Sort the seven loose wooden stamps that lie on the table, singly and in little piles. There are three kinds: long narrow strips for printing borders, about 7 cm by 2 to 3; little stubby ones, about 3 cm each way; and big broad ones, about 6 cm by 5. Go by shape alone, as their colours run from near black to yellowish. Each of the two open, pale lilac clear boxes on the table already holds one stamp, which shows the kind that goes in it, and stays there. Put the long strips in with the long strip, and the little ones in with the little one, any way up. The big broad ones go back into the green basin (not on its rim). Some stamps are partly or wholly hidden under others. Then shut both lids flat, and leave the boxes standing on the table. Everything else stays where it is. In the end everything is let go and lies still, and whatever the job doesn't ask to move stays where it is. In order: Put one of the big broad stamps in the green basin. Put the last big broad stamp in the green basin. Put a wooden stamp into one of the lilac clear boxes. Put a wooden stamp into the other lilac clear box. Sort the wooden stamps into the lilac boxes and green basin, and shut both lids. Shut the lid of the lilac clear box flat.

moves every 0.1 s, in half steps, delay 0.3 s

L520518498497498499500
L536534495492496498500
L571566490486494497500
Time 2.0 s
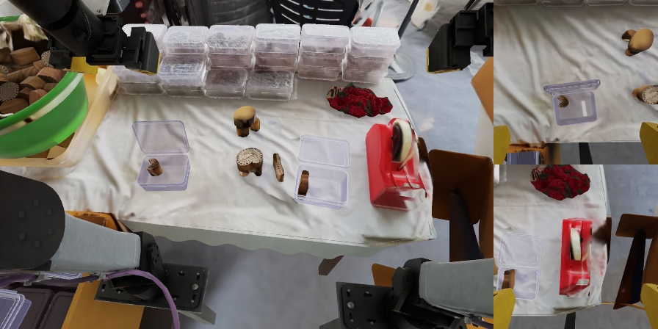C555 R584567331505587548599501488093 L448569343507590544599498489093

L591580485484490496500
L605592484482488497500
L605592489484482496500
L604594494485480498500
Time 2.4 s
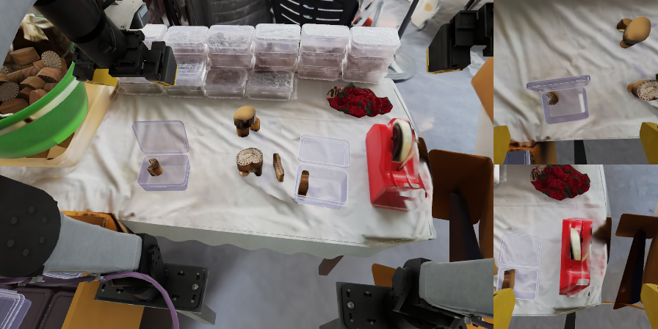C555 R584567331505587548599501488093 L456578341508593536599496487093

L604602499482478497500
L605606500480478498500
L604602499480478498500
L593586500485480498500
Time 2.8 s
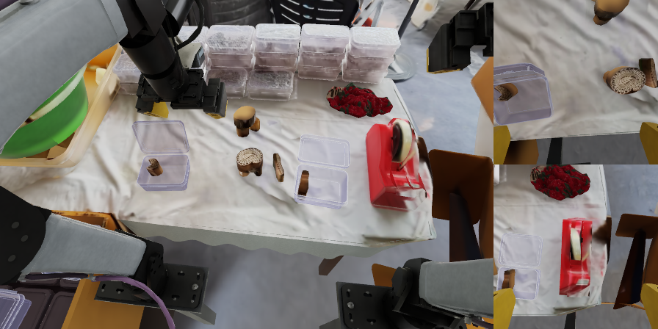C555 R584567331505587548599501488093 L475594337510597524599493487093

L581574499487482498500
L560556499490484499500
L545542497490488499500
L523526496493490500500
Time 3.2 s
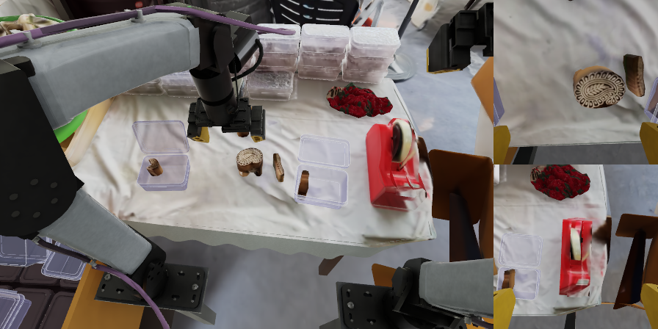C555 R584567331505587548599501488093 L492610336508599513599493493093

L510512497496492500500
L502504496497494499500
L500502493
L499504491
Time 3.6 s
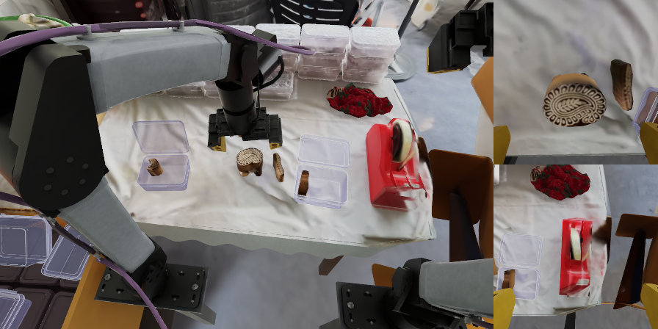C555 R584567331505587548599501488093 L499616336509599510600492498093

L497504490
L497504490
L497504490
L498504492
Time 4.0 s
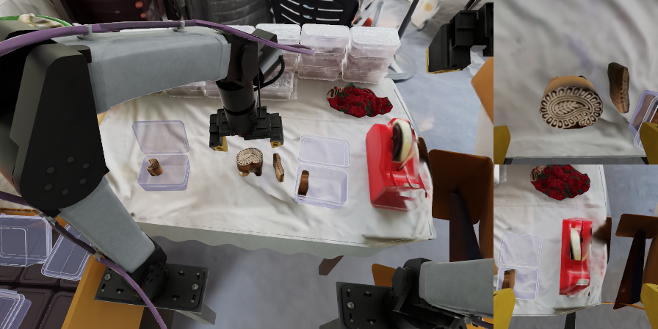C555 R584567331505587548599501488093 L499616337509599511600491499093

L497502495
L496502498
hold
hold
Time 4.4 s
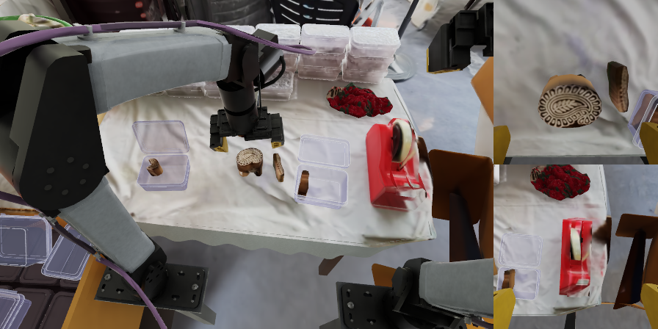C555 R584567331505587548599501488093 L500616336509599511600491500093

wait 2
L501524502494500506500
L502544503487500510500
L502566503482500513500
L503570505484500512500
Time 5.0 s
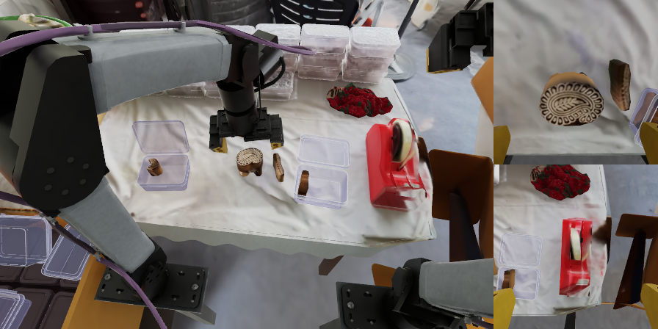C555 R584567331505587548599501488093 L499617336509599510600491500093

L505540509492500507500
L506514510
L507496512
L507492512505500497500
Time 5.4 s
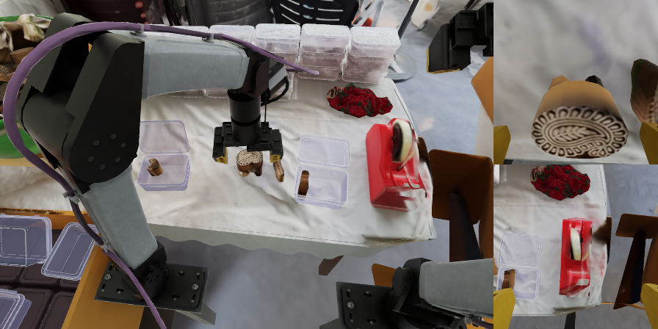C555 R584567331505587548599501488093 L499628335500600498600500500093

L506492510505500497492
L506492510505500497492
L506492510505500497495
L505492509
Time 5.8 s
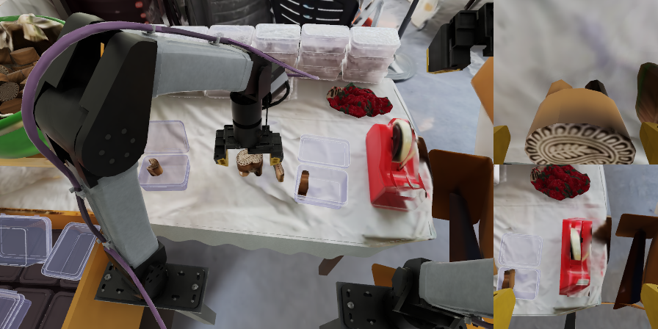C555 R584567331505587548599501488093 L499629335499600497600501500092

L504492507
L503492505
L502492503502500499460
L501494502502500499460
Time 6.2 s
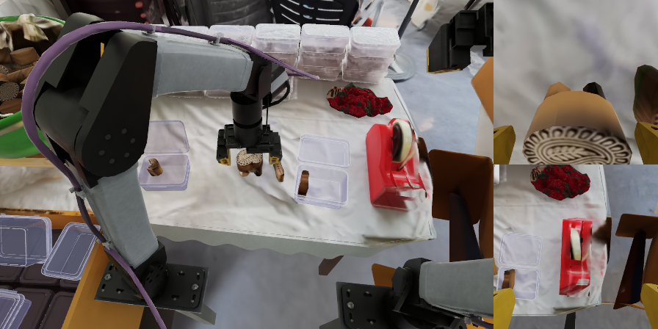C555 R584567331505587548599501488093 L499629336500600498600500500086

L498496501500500500460
L498498501500500500460
L499474498505500497460
L498450497511500491460
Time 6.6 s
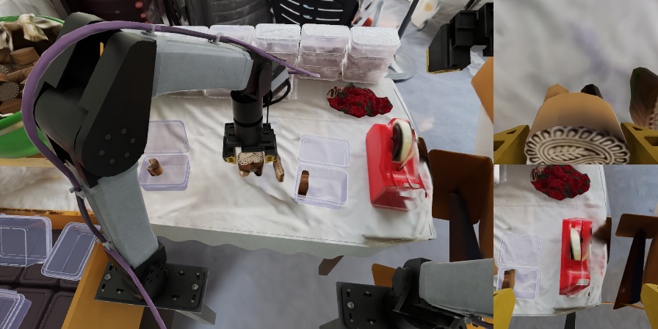C555 R584567331505587548599501488093 L500629336501600499600499500062

L469412502513498495490
L440384508511496498490
L407372511508494505490
L382370510503496510490
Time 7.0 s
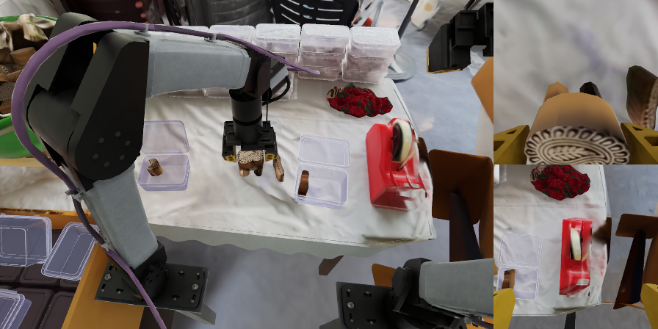C555 R584567331505587548599501488093 L500625336503600502600497500062

L366378501499498514490
L360384495496500516490
L357394494500500516490
L359404493505502516490
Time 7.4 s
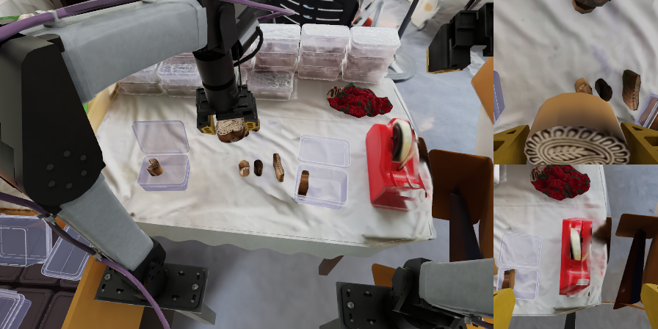C555 R584567331505587548599501488093 L488604341505599511600494506062

L360414495514502515490
L363418500521504515490
L360424507523504519490
L356428516522504522490
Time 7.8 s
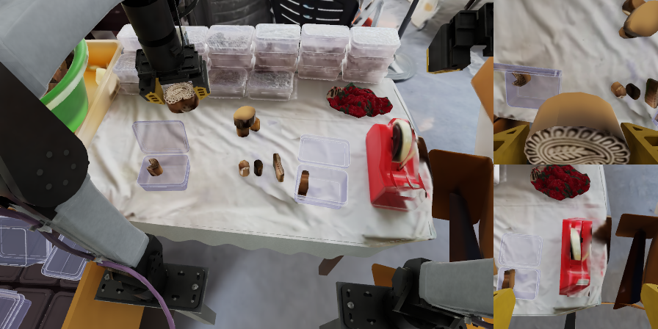C555 R584567331505587548599501488093 L465586345499599516599499513062

L351438524518504522490
L349446527514502524490
L343466533506502522490
L340482540498502520490
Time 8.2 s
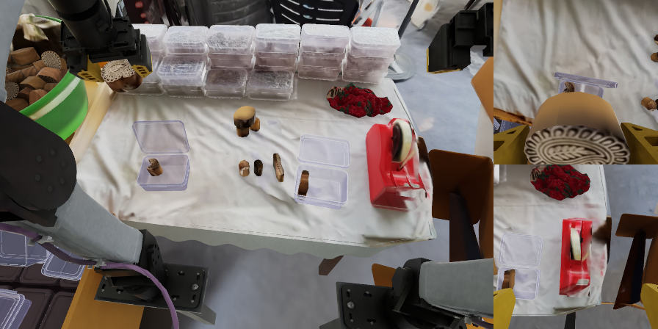C555 R584567331505587548599501488093 L441573346491595529598504518062

L336504542493502516490
L336516542493504511490
L340540537492504507490
L343554538493504504490
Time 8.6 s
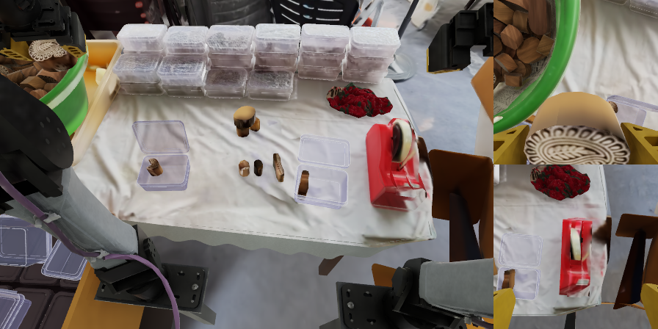C555 R584567331505587548599501488093 L415564349478592534596513525062

L364568537493504500490
L378574542495504496490
L404572538498506497490
L420566534502506496490
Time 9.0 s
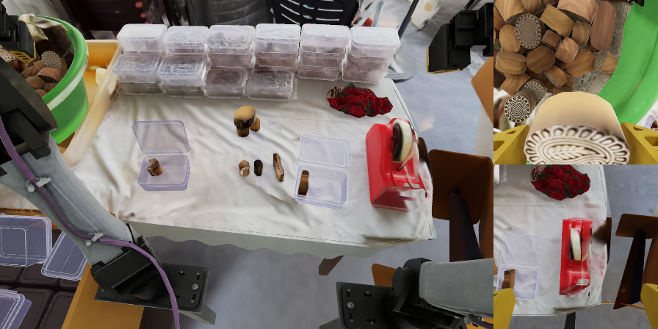C555 R584567331505587548599501488093 L388569352473592527594519529062

L442554528503504498490
L454542528504504500490
L467532527504504500490
L479526524503504498490
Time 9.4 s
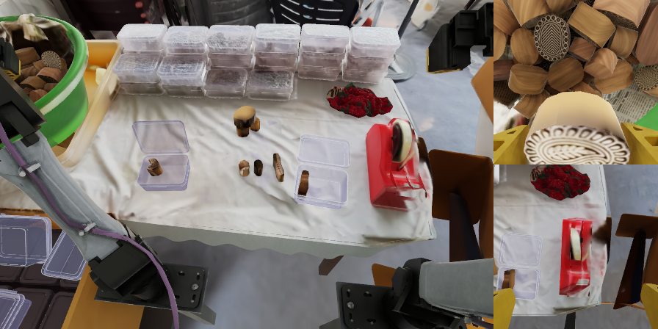C555 R584567331505587548599501488093 L373579355475594523594518529062

L485520521503504498490
L485514518504504500490
L486516515
L488518514
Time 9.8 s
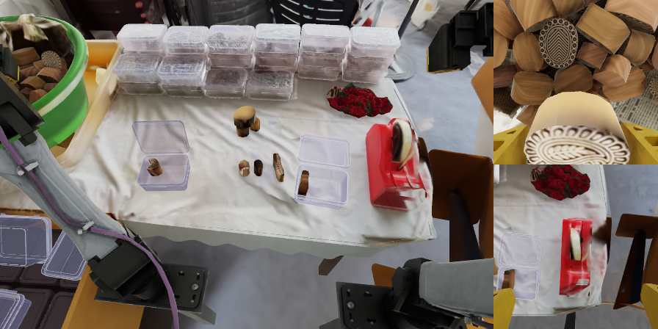C555 R584567331505587548599501488093 L370582356475594523594518529062

L489518513
L493516509
L499514505
L501508502
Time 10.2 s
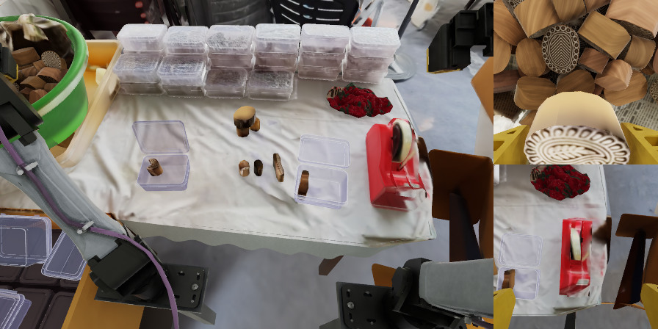C555 R584567331505587548599501488093 L369582357475593526594518528062

L502504499
hold
hold
hold
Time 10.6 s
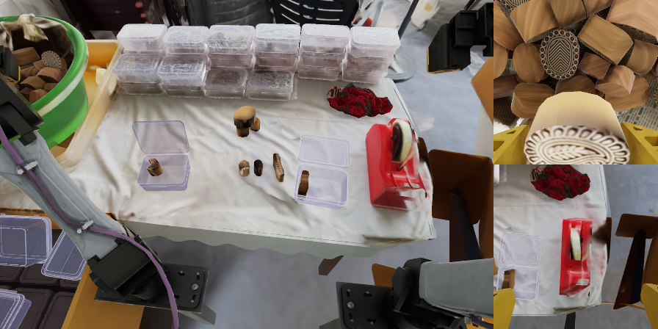C555 R584567331505587548599501488093 L368584358475593526595517528062

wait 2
L501512497498498497490
L502528496494498494490
L501544497491498489490
L499550498489500490490
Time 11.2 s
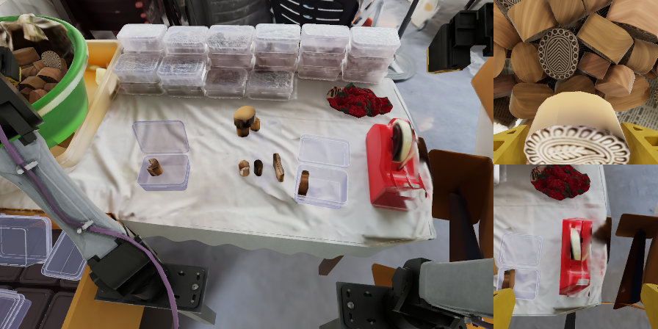C555 R584567331505587548599501488093 L368585358476594526595517528062

L498544501492500491490
L500540500492500491490
L500524500494498494490
L500514500
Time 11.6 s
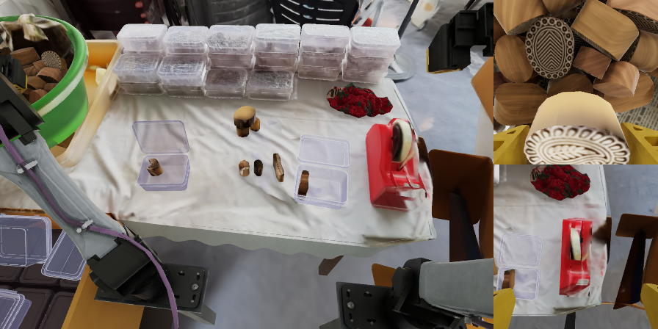C555 R584567331505587548599501488093 L368590358480596521595514527062

L500506500499498498516
L499500498499500498516
L501478497505500504514
L501458497510500508500
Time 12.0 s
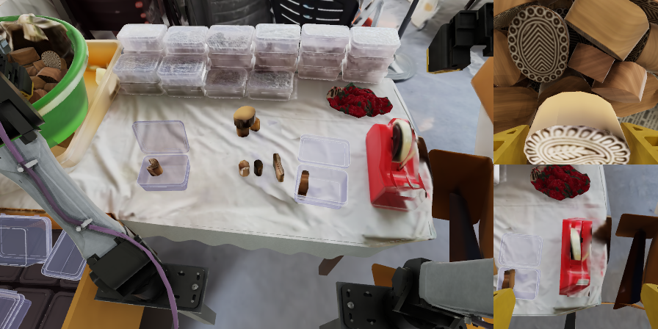C555 R584567331505587548599501488093 L368594358483597519596512527062

L513416499518496515500
L528374500526494520500
L579354504526490517500
L622350509525486511500
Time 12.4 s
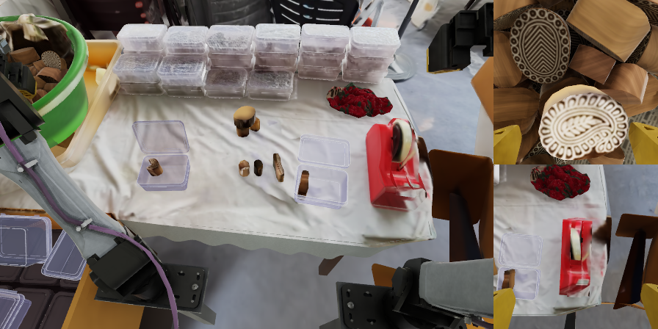C555 R584567331505587548599501488093 L368594358482596520596512527076

L669386511518486499509
L683424507512484488509
L685466497506482483512
L676488495500478481507
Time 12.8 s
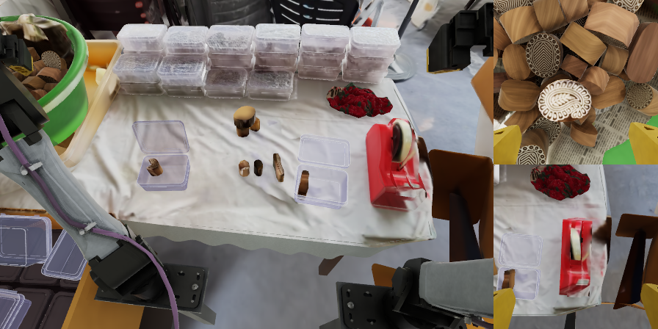C555 R584567331505587548599501488093 L379578361476592529594515531078

L673502497499478479500
L669502502502476480500
L664510498499476479500
L661512497498474480500
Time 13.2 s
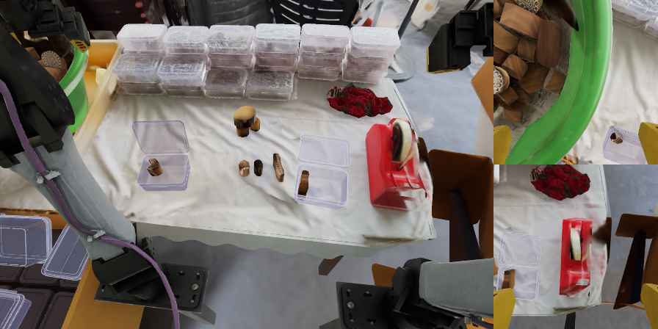C555 R584567331505587548599501488093 L410573365484594531595506532091

L655522498494474482500
L651534496490474483500
L645552497484474484500
L641572502477474486500
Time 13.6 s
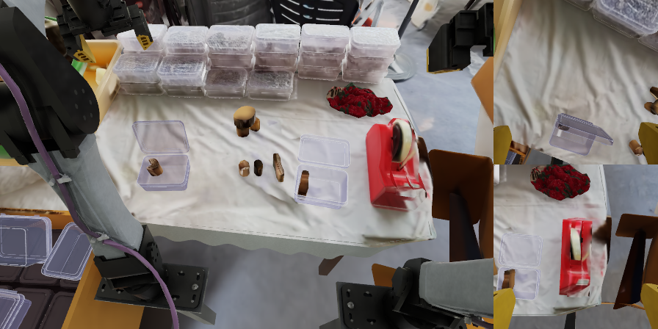C555 R584567331505587548599501488093 L439577368493596528593496535091

L636594505471474490500
L632606507470476492500
L625610507477478493500
L622610509488478491500
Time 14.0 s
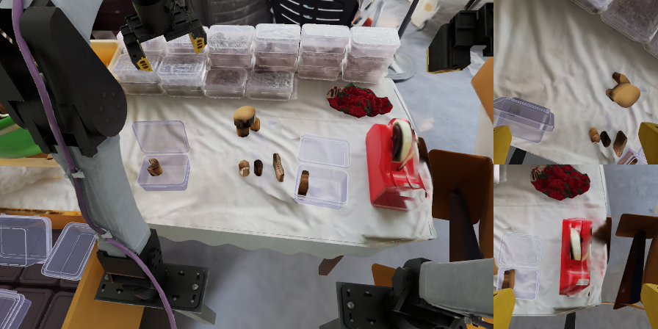C555 R584567331505587548599501488093 L465584369500598521591491541091

L603602509495480491500
L588600511498482492500
L562580514500486496500
L545562513501488497500
